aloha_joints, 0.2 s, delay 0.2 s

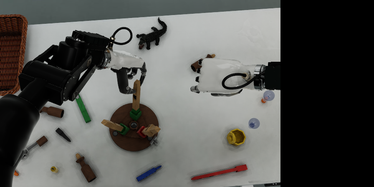R joints 81 -48 -19 81 -115 -21 29, 391 -184 180, -25 16 -95, 20 97 12, 30, tips -66 117 167, -74 171 184, -68 118 134, -87 121 123, -107 124 112. L joints -79 -5 15 -26 67 -31 -23, 440 -10 129, -60 -33 -73, 71 -64 -29, 13, tips 29 118 189, 31 169 199, 38 127 148, 59 132 142, 80 135 135. Camera 102 10 931, 37 -3 -93, -9 -100 0
[-1.385, -0.094, 0.266, -0.456, 1.168, -0.542, -0.410, 0.14, 0.029, 0.118, 0.189, 0.031, 0.169, 0.199, 0.038, 0.127, 0.148, 0.059, 0.132, 0.142, 0.080, 0.135, 0.135, 1.408, -0.836, -0.333, 1.406, -2.007, -0.369, 0.512, 0.32, -0.066, 0.117, 0.167, -0.074, 0.171, 0.184, -0.068, 0.118, 0.134, -0.087, 0.121, 0.123, -0.107, 0.124, 0.112]

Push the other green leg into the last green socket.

[-1.350, -0.093, 0.187, -0.458, 1.254, -0.547, -0.398, 0.00, 0.029, 0.117, 0.189, 0.031, 0.170, 0.199, 0.038, 0.127, 0.148, 0.059, 0.132, 0.142, 0.080, 0.135, 0.135, 1.408, -0.836, -0.333, 1.406, -2.007, -0.369, 0.512, 0.38, -0.066, 0.118, 0.167, -0.074, 0.170, 0.184, -0.068, 0.118, 0.134, -0.087, 0.121, 0.123, -0.107, 0.124, 0.112]
